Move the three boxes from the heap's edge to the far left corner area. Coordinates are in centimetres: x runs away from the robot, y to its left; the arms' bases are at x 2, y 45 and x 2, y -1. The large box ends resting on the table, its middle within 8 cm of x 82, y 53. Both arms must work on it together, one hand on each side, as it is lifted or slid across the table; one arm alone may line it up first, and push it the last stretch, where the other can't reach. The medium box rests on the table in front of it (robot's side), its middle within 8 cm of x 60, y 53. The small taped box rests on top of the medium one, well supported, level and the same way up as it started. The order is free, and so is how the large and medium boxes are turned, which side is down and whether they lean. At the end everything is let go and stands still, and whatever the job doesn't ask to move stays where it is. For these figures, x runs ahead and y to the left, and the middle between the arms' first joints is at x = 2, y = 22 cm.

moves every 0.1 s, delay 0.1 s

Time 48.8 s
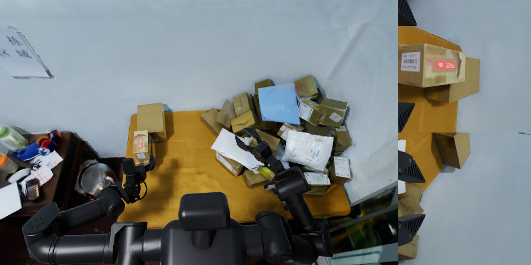C557 R546740399448524582575467557052e609761275 L418770382488551585599500514108e364705273

hold
hold
hold
hold
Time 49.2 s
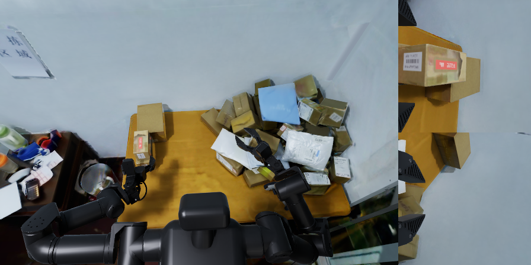C557 R546740399448524582575467557052e609761275 L418770381488551585599500514108e364704273

hold
hold
hold
hold
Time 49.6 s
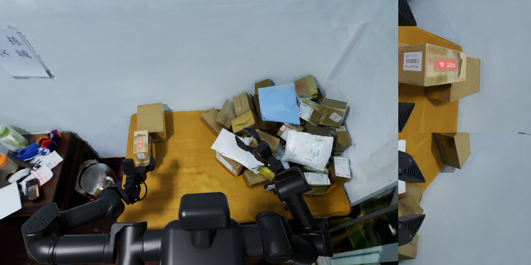C557 R546740399448524582575467557052e609761275 L418770381488551585599500514108e364704273

hold
hold
hold
hold
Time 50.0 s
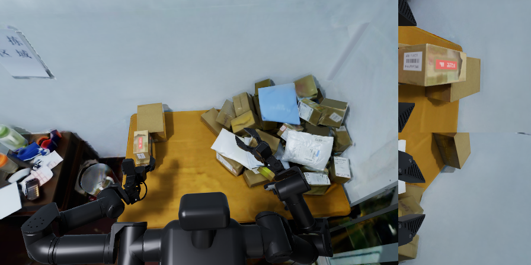C557 R546740399448524582575467557052e609761275 L418770381488551585599500514108e364704273

done
